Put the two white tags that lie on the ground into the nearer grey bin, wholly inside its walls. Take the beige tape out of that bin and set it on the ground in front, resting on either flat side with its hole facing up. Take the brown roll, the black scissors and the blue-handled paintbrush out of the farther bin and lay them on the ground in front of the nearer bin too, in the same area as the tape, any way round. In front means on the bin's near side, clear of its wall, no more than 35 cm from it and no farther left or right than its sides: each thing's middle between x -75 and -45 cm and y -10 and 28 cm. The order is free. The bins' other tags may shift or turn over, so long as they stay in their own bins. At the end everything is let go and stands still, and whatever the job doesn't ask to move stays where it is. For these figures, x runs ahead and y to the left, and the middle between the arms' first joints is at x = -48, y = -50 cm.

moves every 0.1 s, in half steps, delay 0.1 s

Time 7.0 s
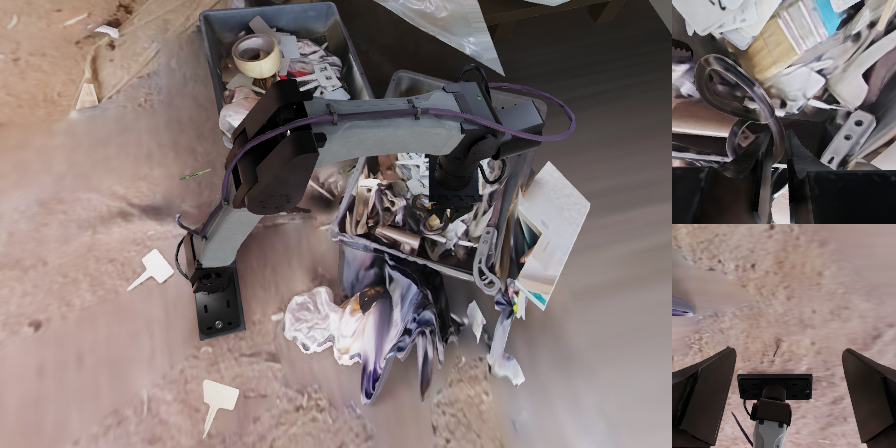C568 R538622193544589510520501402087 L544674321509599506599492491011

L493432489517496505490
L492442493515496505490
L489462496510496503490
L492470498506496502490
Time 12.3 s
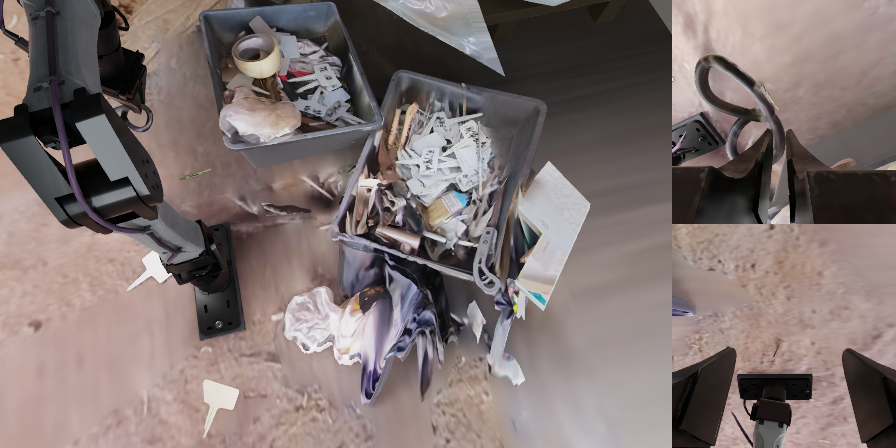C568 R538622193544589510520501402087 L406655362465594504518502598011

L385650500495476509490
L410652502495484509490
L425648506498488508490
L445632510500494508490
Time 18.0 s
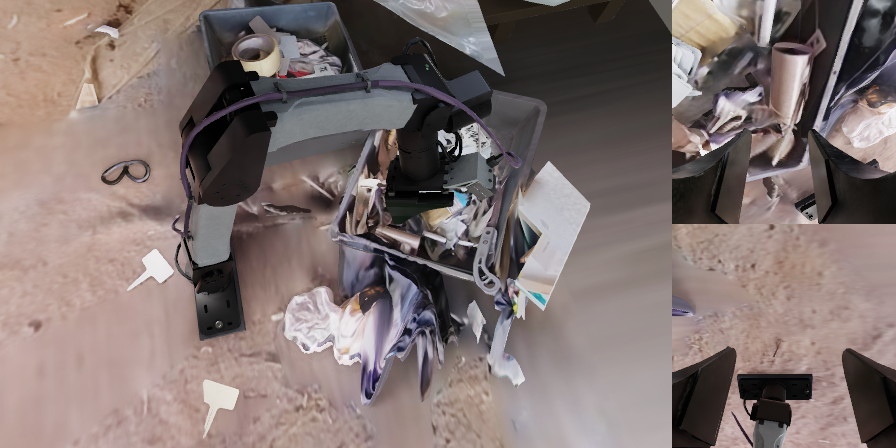C568 R538622193544589510520501402087 L527675323518593467474472408047

L538520478491508483500
L530504476490506484500
L527494475490506486500
L519492472488506490500
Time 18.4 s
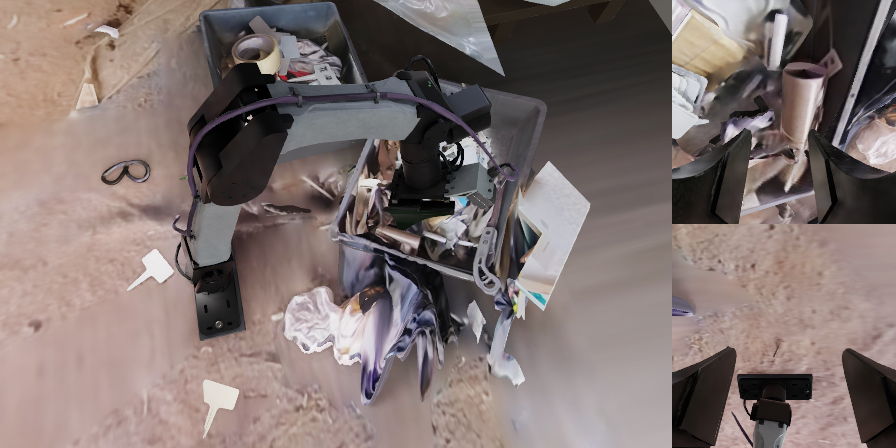C568 R538622193544589510520501402087 L529678324521592467472474408047

L515492471488506492500
L513492471488506492500
L512494474490504493500
L510494482491504495500
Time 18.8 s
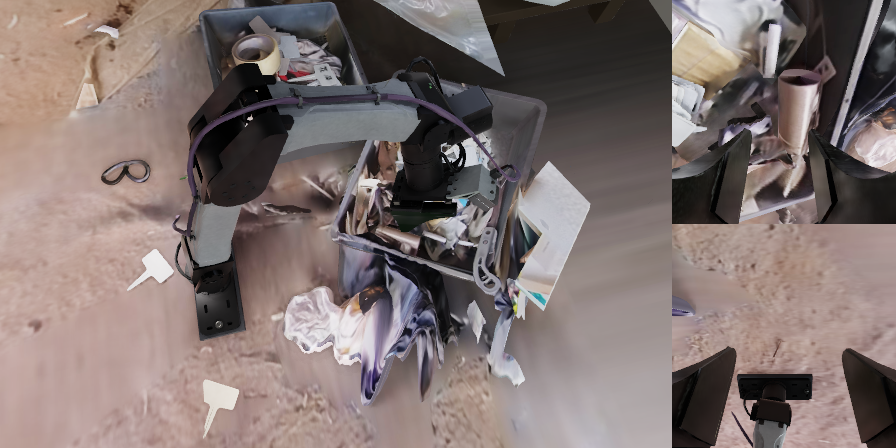C568 R538622193544589510520501402087 L531678321522591464469472409047

L505496489495502496500
L503496497
hold
hold
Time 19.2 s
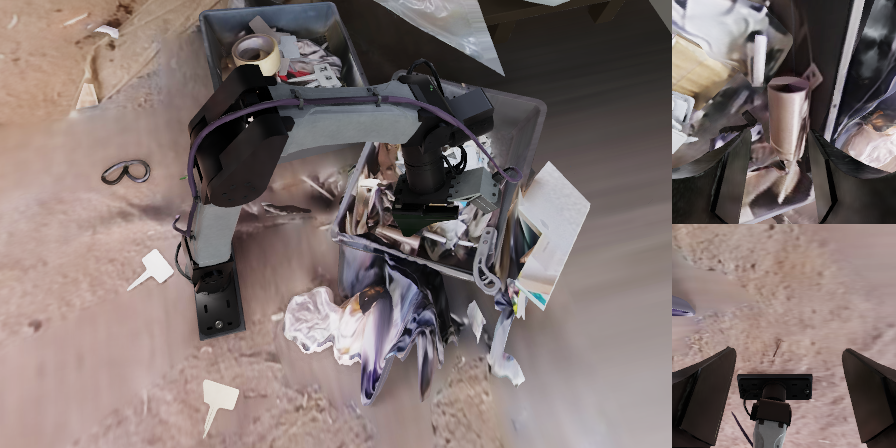C568 R538622193544589510520501402087 L531677320523589461468469410047

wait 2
L502504499501502502500
L504508495
L506510495
L506512494501504502500
L506516495501504504500
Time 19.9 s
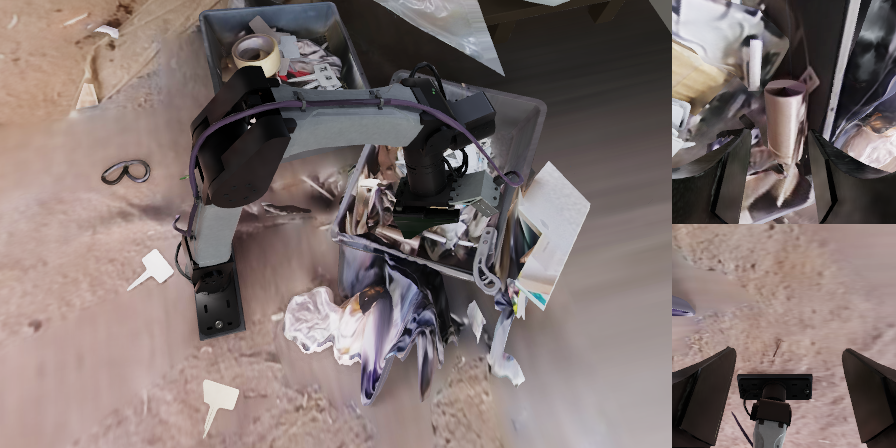C568 R538622193544589510520501402087 L532678319522589461467469411047

L503516497
L503516497501504504500
L502514499501502504500
L502512499
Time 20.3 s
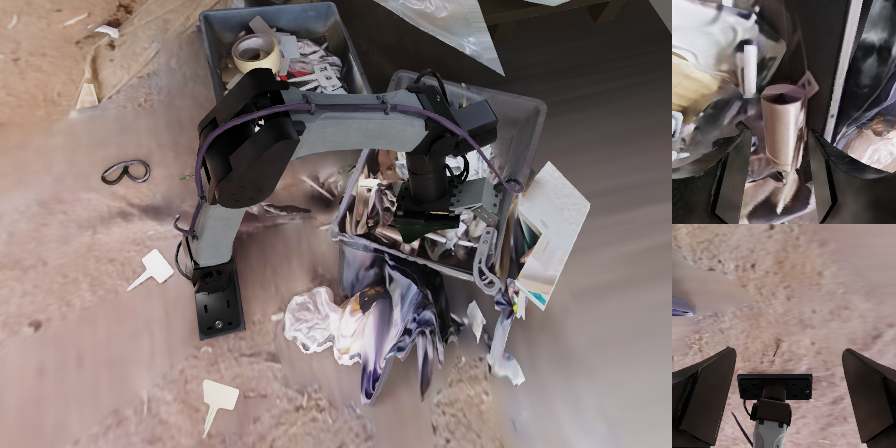C568 R538622193544589510520501402087 L532681317520589460466468412047

L502514499501502504500
L502514499
L502514501501502504500
L502516499
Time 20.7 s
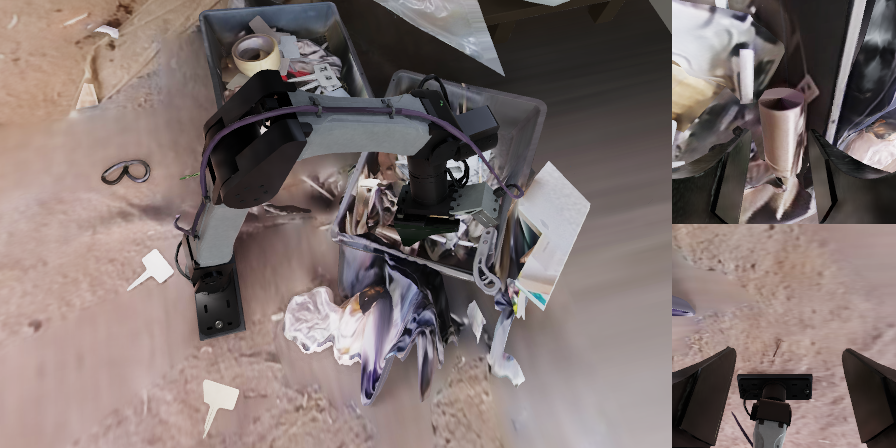C568 R538622193544589510520501402087 L532682317518589459466467412047

L501518498500502506500
L501514498
L499516498500502506500
L499516498500500506500
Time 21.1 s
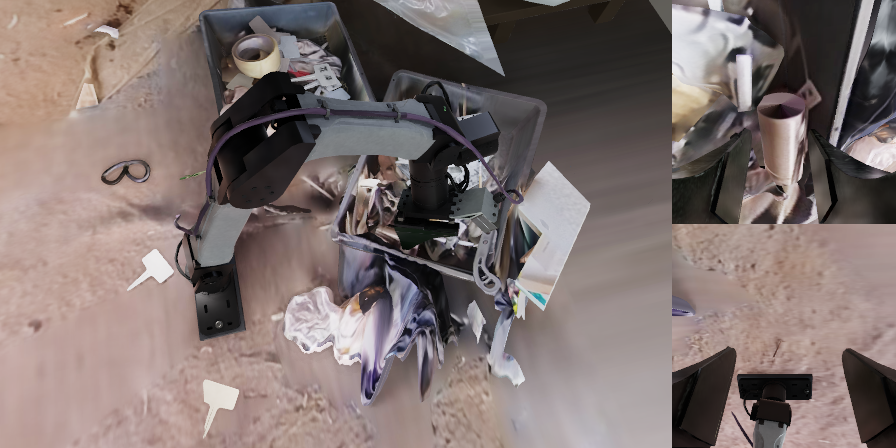C568 R538622193544589510520501402087 L531685316516590458466465413047

L500514500
L500514500500500506500
L500514500
L501514498500502506500
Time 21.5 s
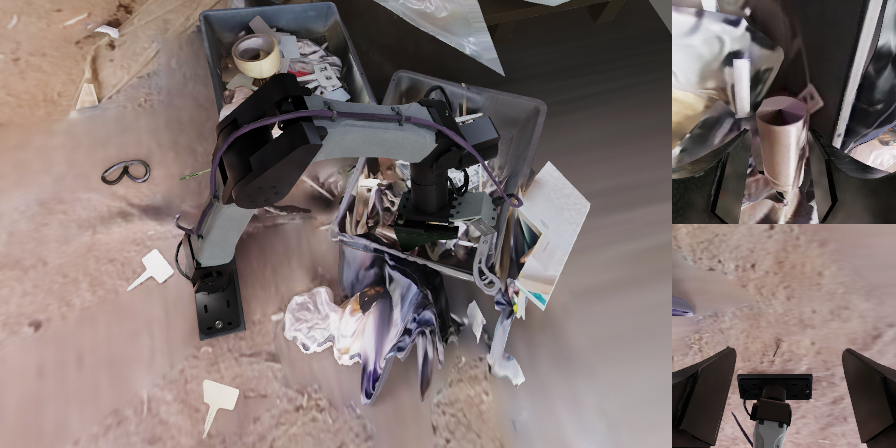C568 R538622193544589510520501402087 L531687315513589457466464413047

L501514498
L501514498500502506500
L499514496500502506500
L497518495500502508500
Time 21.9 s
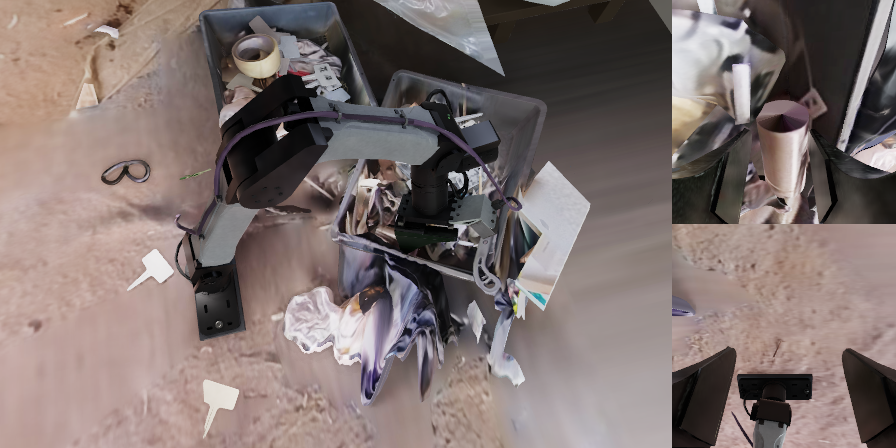C568 R538622193544589510520501402087 L531688315512590457466463413047

L500500500500500500500
hold
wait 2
L500502500500500500460
L500502500500500500460
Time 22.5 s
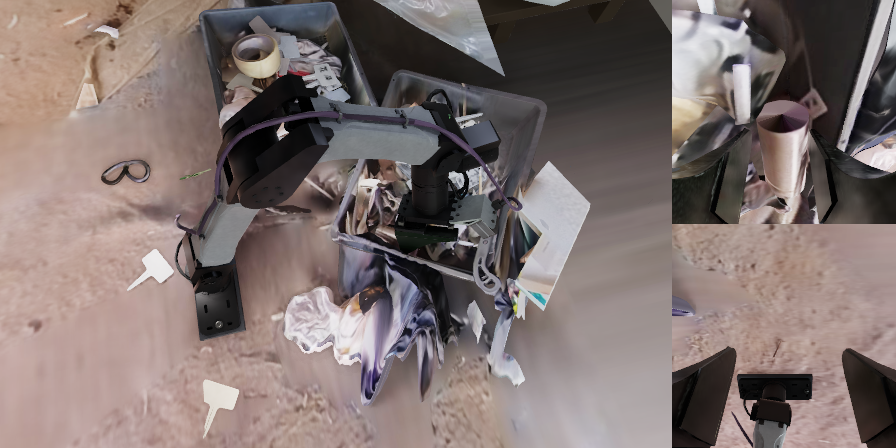C568 R538622193544589510520501402087 L531688314512589456466462414038

L501502504504500501462
L500504506504500501462
L500502506504500501462
L501504504
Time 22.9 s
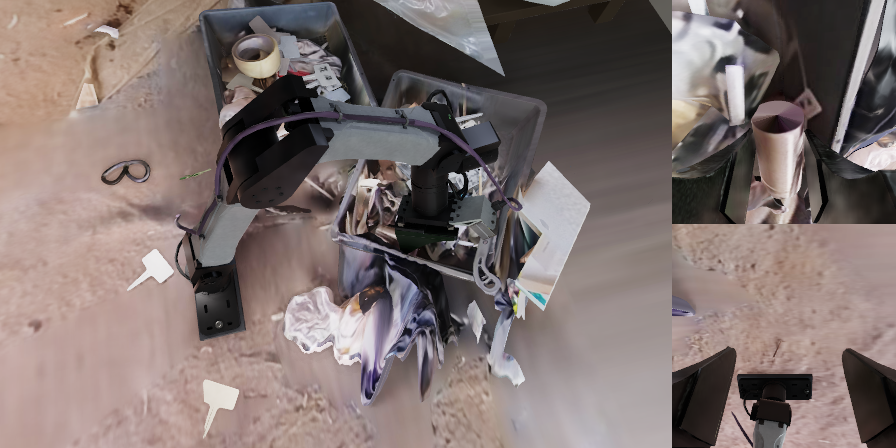C568 R538622193544589510520501402087 L531688314512589456466462414039

L501502504
L501502504
L501502504
L501502504
L501502504
L501502504
L501502504
hold
L502498501
L503494497
L506488494
L509480490
L516470490
L518460489
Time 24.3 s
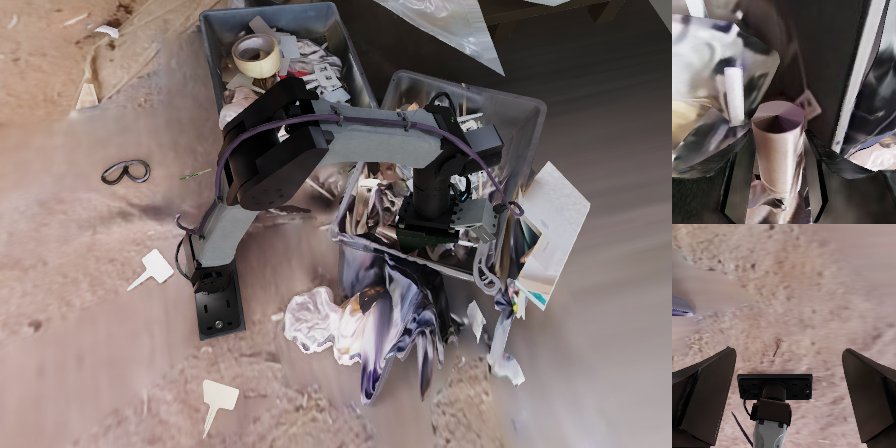C568 R538622193544589510520501402087 L532687314511591460464466413039

L514448488494496500490
L517436484490496497490
L521426486489498495490
L524420484490498493490
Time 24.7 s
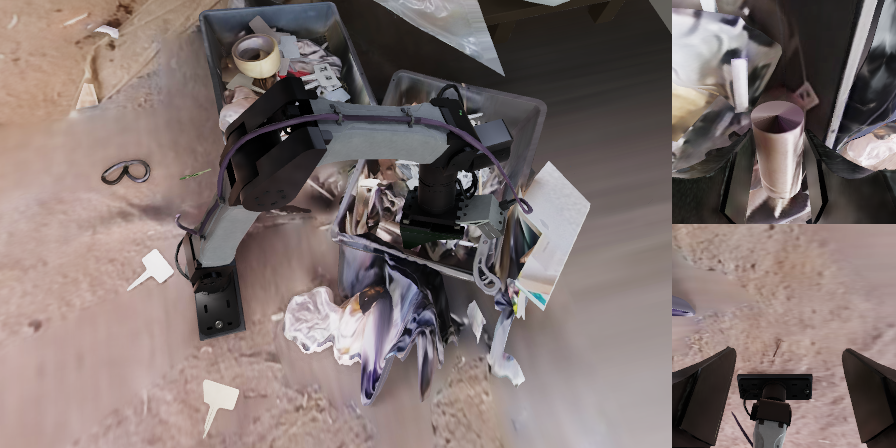C568 R538622193544589510520501402087 L532682315508592462467466412039

L512412502488492490490
L491408516488486490490
L454392547490474491490
L418368571492464493490
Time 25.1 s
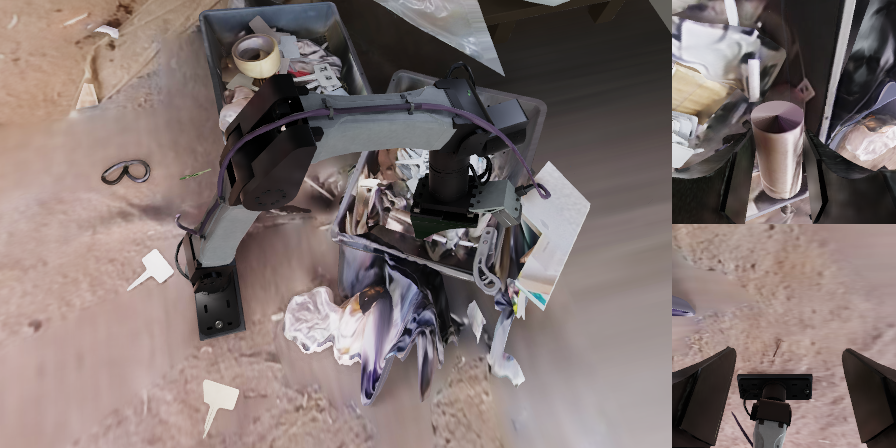C568 R538622193544589510520501402087 L535675320513592463467469411039

L390348588495454488490
L377346588498452487490
L361364577499452489490
L352388566498452493490
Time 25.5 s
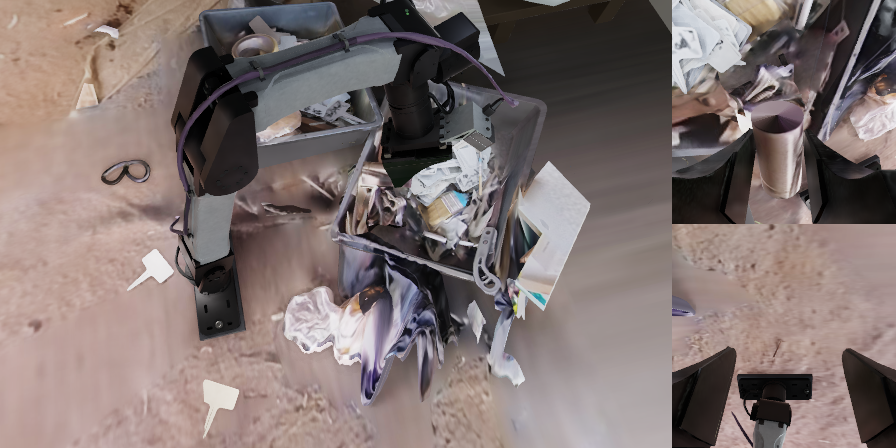C568 R538622193544589510520501402087 L521656340530592473489476404039

L342408558499450496490
L336420552501448496490
L327432539502444499490
L327440533504442499490
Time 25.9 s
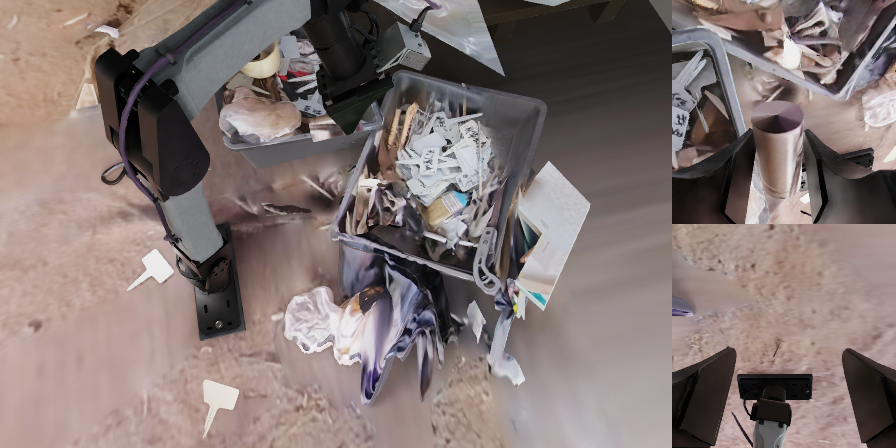C568 R538622193544589510520501402087 L497644356539591490519482404039

L325450524504440501490
L328458521503438503490
L328472514501436504490
L329484511500434506490
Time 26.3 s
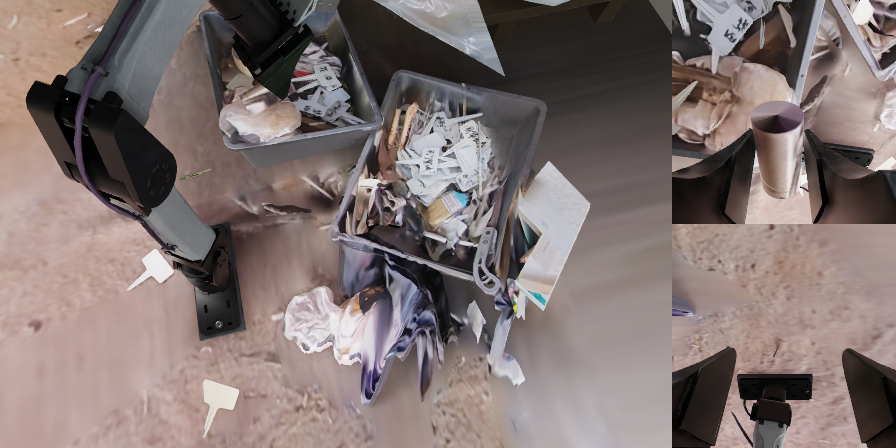C568 R538622193544589510520501402087 L469638367537592511553488416039

L331502505498436506490
L336512504498436506490
L347534508496442505490
L356550519498446506490
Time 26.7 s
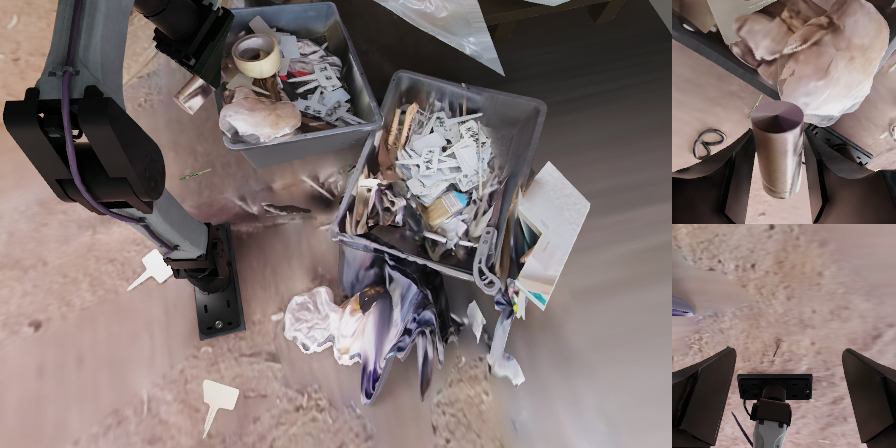C568 R538622193544589510520501402087 L439641370525595521581491443039

L372580530497456503490
L381604539495462503490
L400628539498470501490
L414638536502476501490
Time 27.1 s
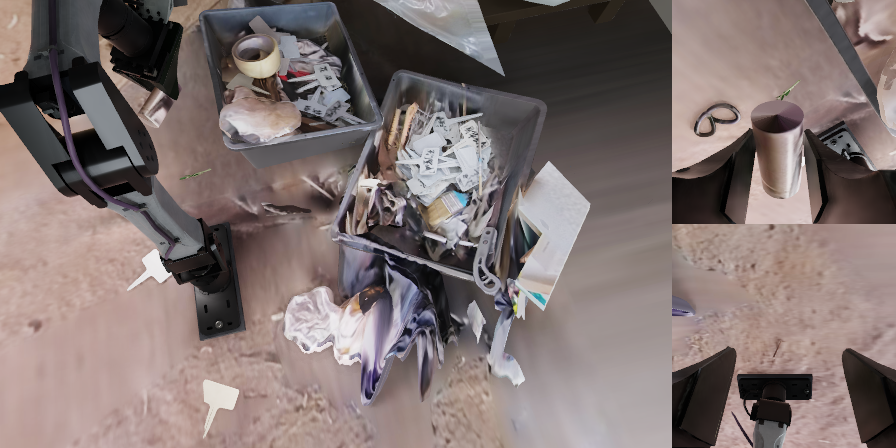C568 R538622193544589510520501402087 L419657374518597519593490464039

L436636531506482502490
L451628529508486500490
L467608525510492501490
L477592522513494500490
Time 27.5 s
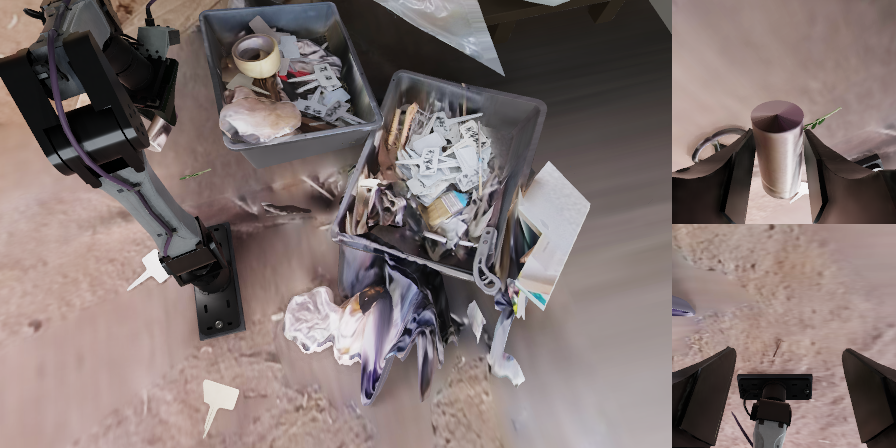C568 R538622193544589510520501402087 L411680376516597516595490471039

L484566518513494500490
L490546514511496499490
L493522510509496499490
L494508505507496498490
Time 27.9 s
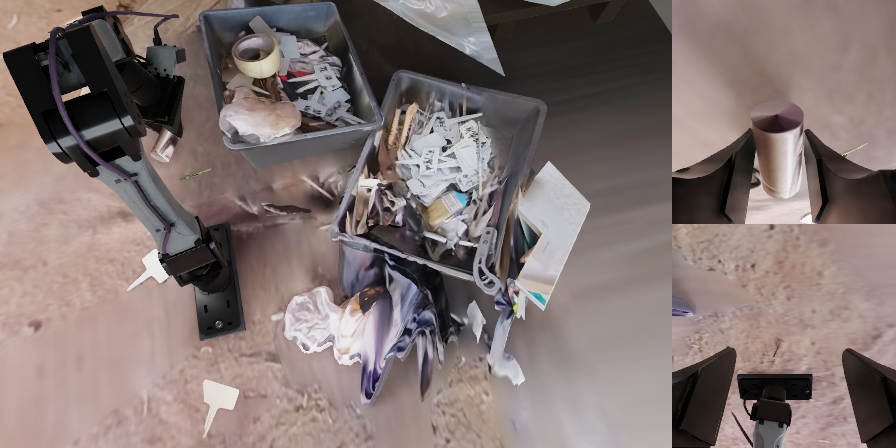C568 R538622193544589510520501402087 L410690378514597520596492472039

L499502498506496495524
L500502492502496494524
L504502489500496494522
L504500487500496494500
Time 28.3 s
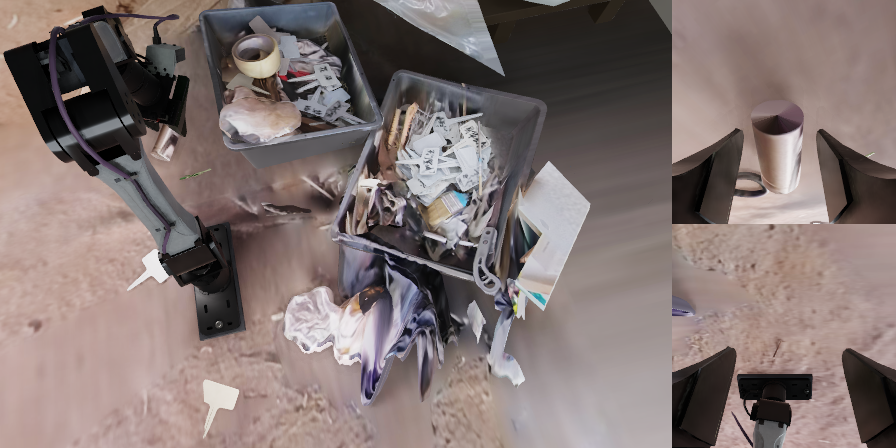C568 R538622193544589510520501402087 L409690379513597522596493472061

L505500489500498494500
L506498494
L506494500
L506494500
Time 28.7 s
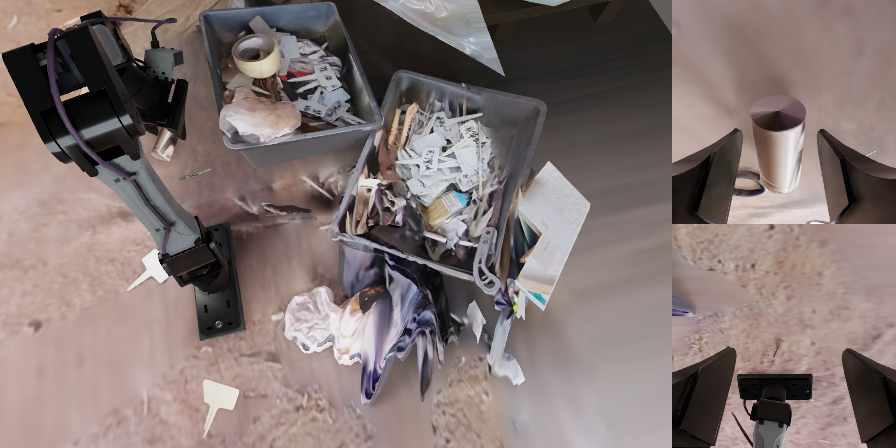C568 R538622193544589510520501402087 L409691378514597521596492473061

L506494500
L504494501
L502494501
L499494502
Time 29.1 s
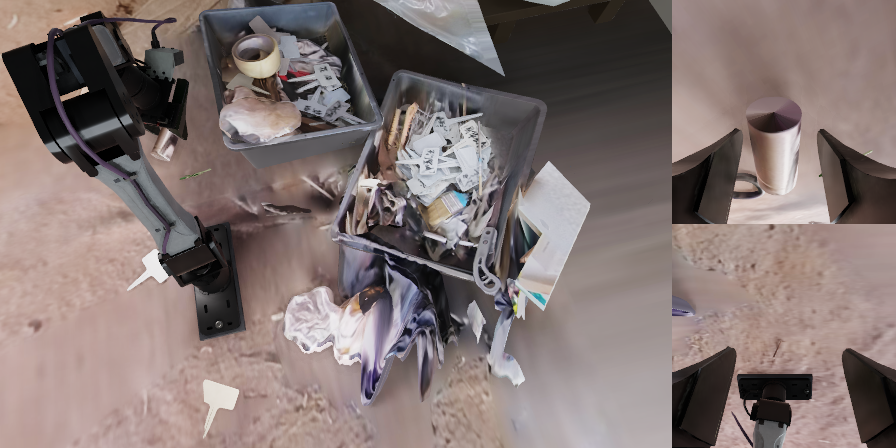C568 R538622193544589510520501402087 L409691378516596521596490473061

L499494502
L499494502
L499494502
hold
hold
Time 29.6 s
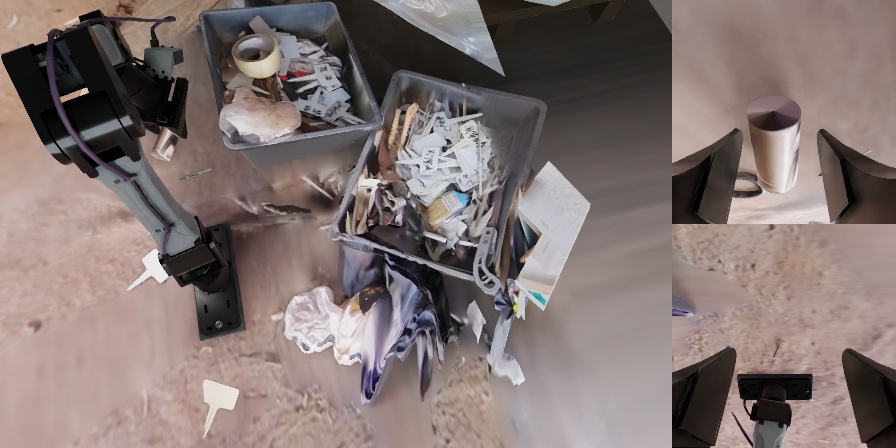C568 R538622193544589510520501402087 L409690378515596522596491473061

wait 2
L500474500
L500448500
L506396500
L510352501
L531328495499504502500
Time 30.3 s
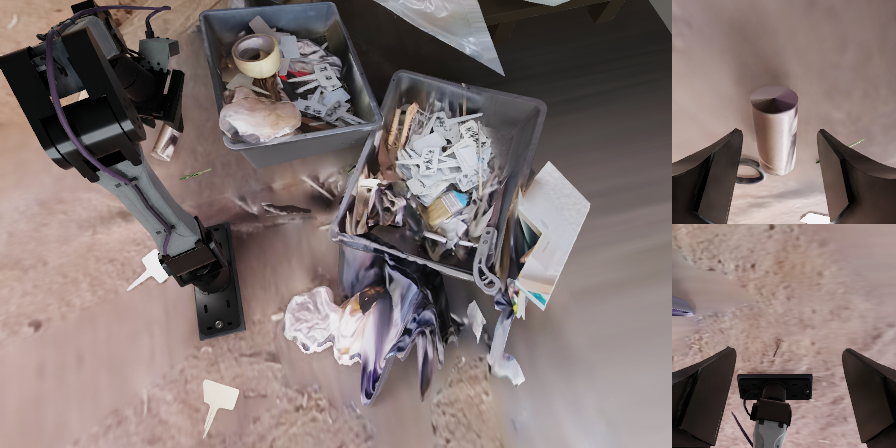C568 R538622193544589510520501402087 L408679380514596525596493472061

L552328480494506500500
L593354464488512498485
L619376453485516500485
L643410443485520502491
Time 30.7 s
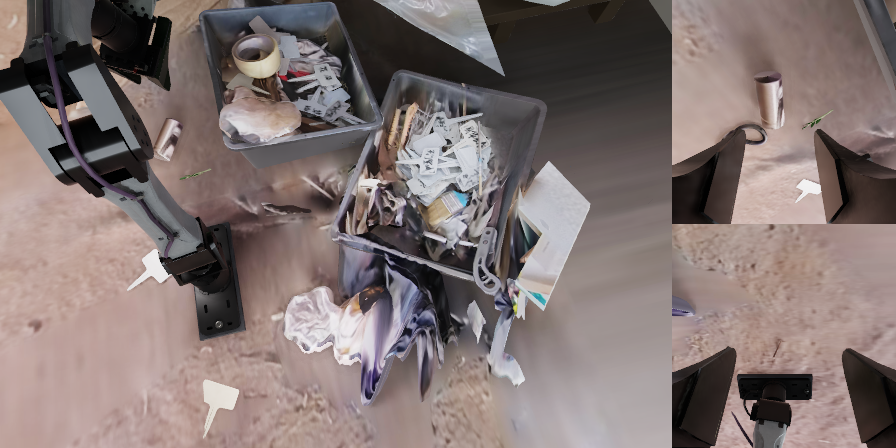C568 R538622193544589510520501402087 L419652382515594530594497465047

L650430446486522504500
L654452449488522507500
L652466454489522509500
L649478456493522510500
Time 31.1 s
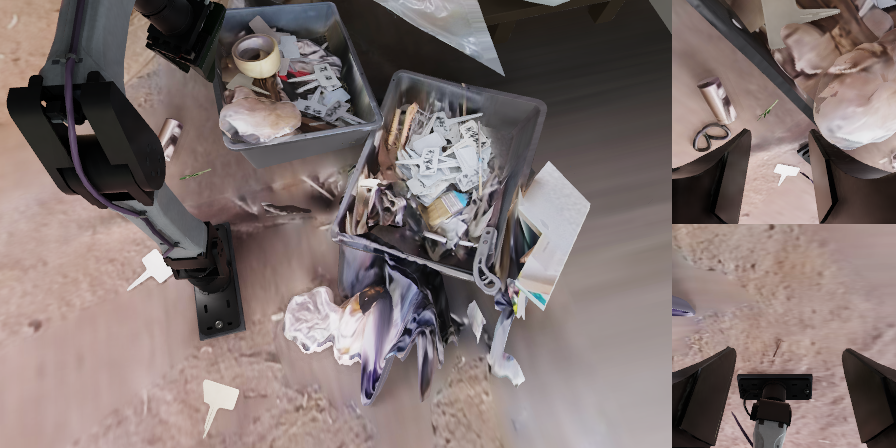C568 R538622193544589510520501402087 L447643375519595523585495447047

L648484455496520511500
L645488457501518511500
L644490458504518507500
L645496463509516505500
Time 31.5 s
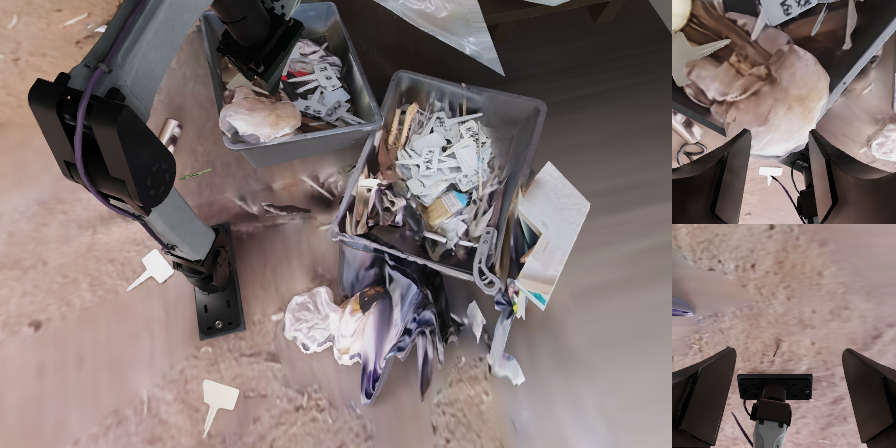C568 R538622193544589510520501402087 L474642367521596517573497432047

L649506470511516504500
L655518478513514500500
L664524491516512496500
L669530495519510491500
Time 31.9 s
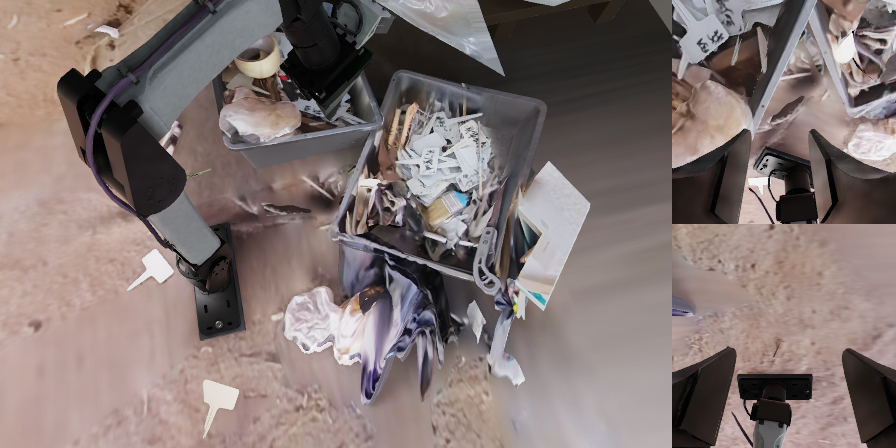C568 R538622193544589510520501402087 L498644356523596515561497421047

L675530495521508486500
L677536489522508482500
L679540488521508479500
L677554481520508477500
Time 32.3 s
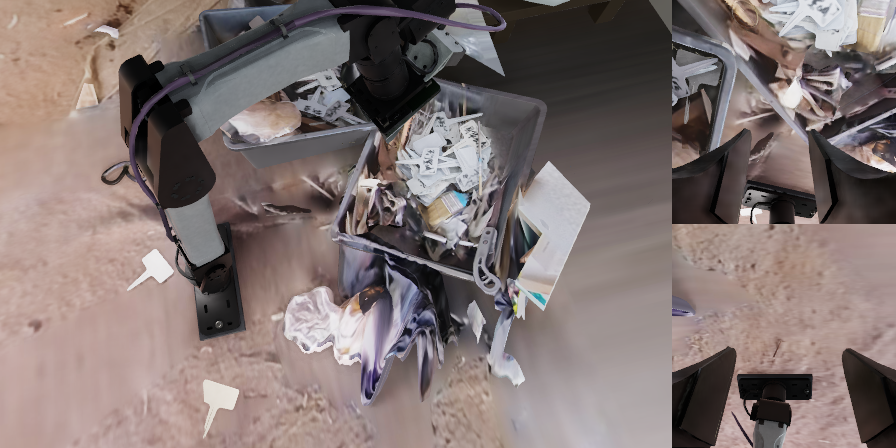C568 R538622193544589510520501402087 L522650349530594517552499414047

L677564477520506475500
L661586474518504474500
L647608472516504476500
L615624481512500483500
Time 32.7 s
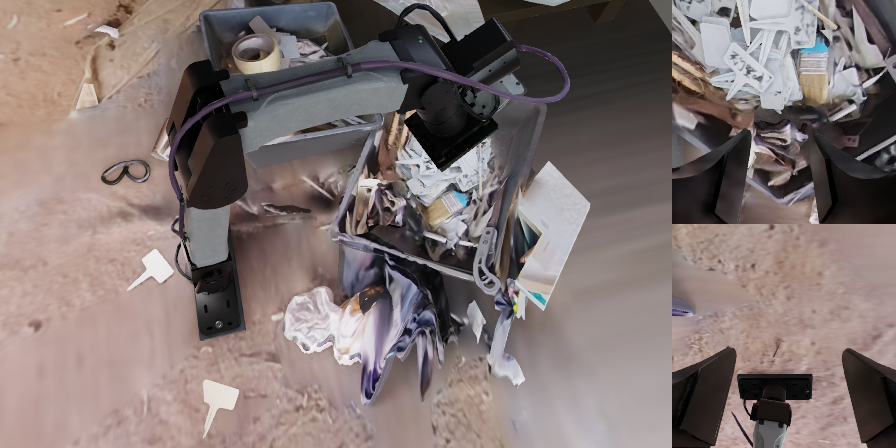C568 R538622193544589510520501402087 L543661341540590518544498410047

L595624491511498485500
L570598505510496486500
L553576510510494486500
L544546513510494488500
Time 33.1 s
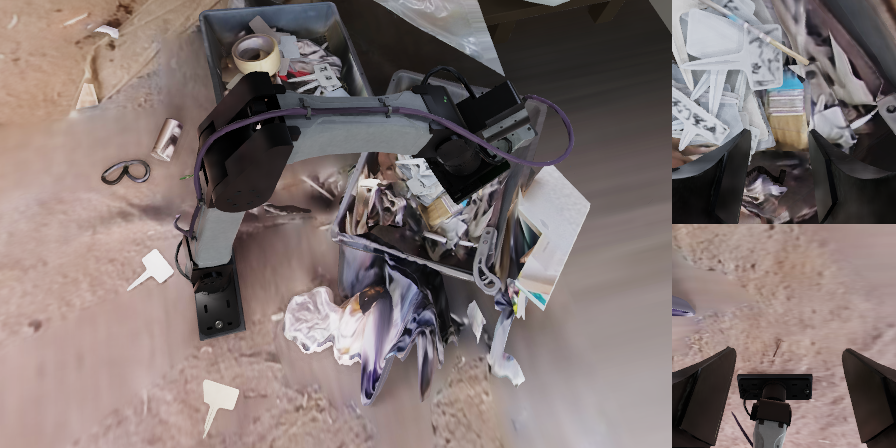C568 R538622193544589510520501402087 L551677338543588518543498410047

L534532512509496492500
L528526511508496494500
L521526506507496498500
L517528505506496500500
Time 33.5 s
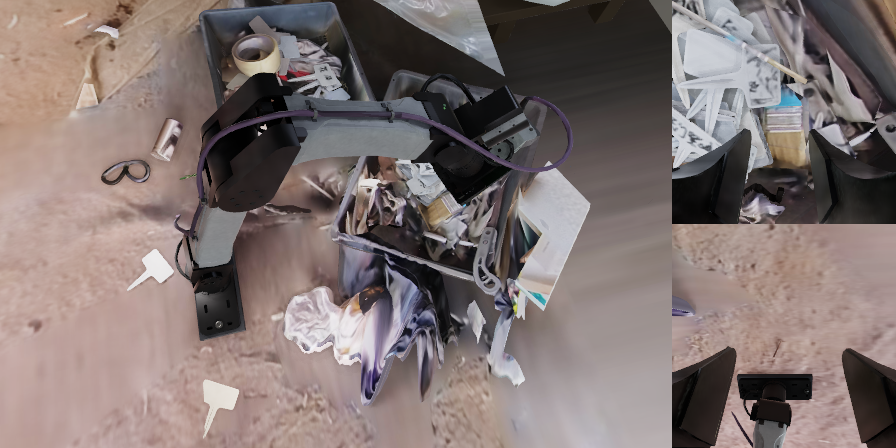C568 R538622193544589510520501402087 L553677339547586520543497410047

L515528505506496502500
L513526504
L507516504
L505502506
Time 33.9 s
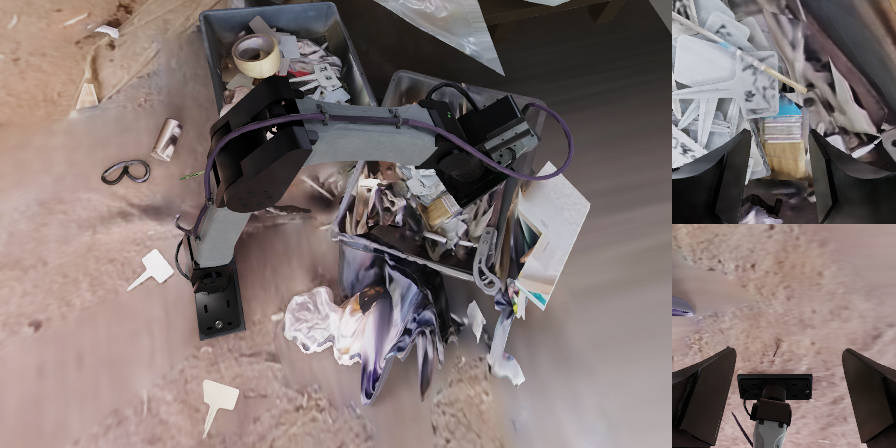C568 R538622193544589510520501402087 L555681339545587522544500410047

L505494504
L502496501
L502496501
hold
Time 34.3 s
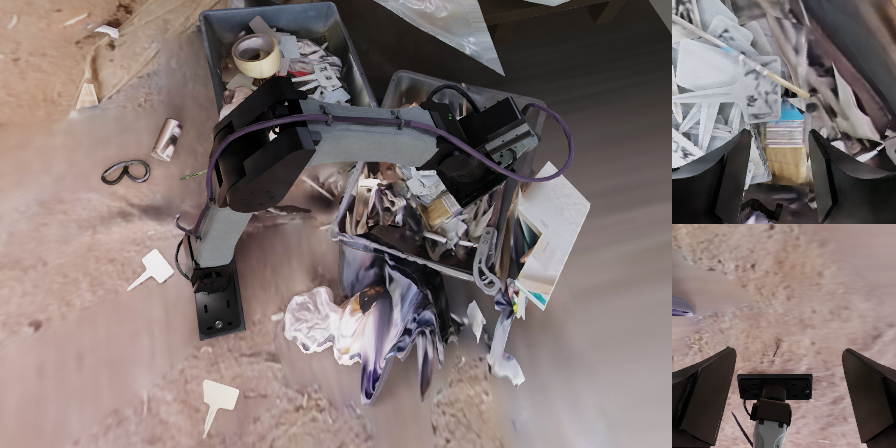C568 R538622193544589510520501402087 L555681340546586523545500411047

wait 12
L496502499
L497508497
L495514494499500504500
L494518494
L494524492496500505500
L494524492496500505500
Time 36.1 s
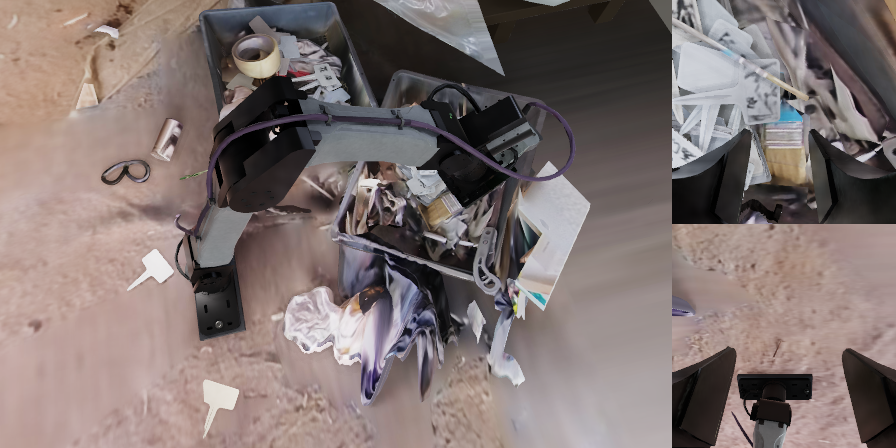C568 R538622193544589510520501402087 L556681340546586523545500411047

L492528491496500507500
L493528489496500505500
L493526489496498505500
L490528491496498507500
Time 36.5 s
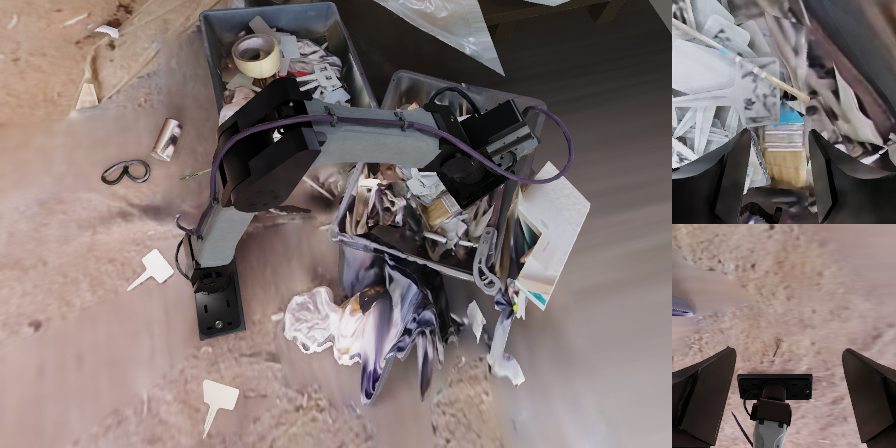C568 R538622193544589510520501402087 L556683339545587523545500411047

L490532493496498507500
L490532493498500508500
L490530493498500508500
L488530492498500508500
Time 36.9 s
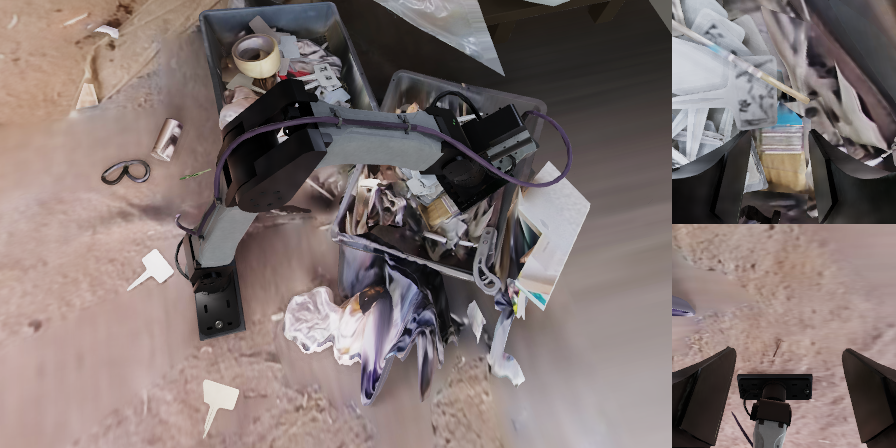C568 R538622193544589510520501402087 L555685339543588522545500411047

L487528494498500508500
L487528494498500508500
L487528494496500507500
L488528492496500507500
